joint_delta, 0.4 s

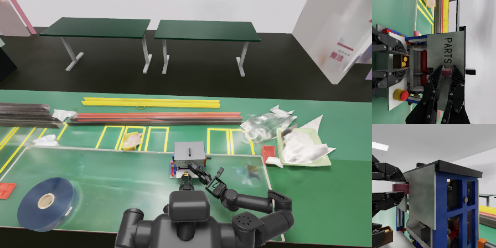R joints -51 -63 94 -129 -146 -25 22, 435 -9 249, 65 76 0, 0 0 -100, 22. L joints 4 19 -55 -121 17 17 64, 397 11 157, 97 6 -25, 7 -100 1, 32. Camera -105 0 1324, 64 2 -77, 4 -100 1

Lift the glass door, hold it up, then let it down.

R500500500500500500500487 L450474538544533515468486
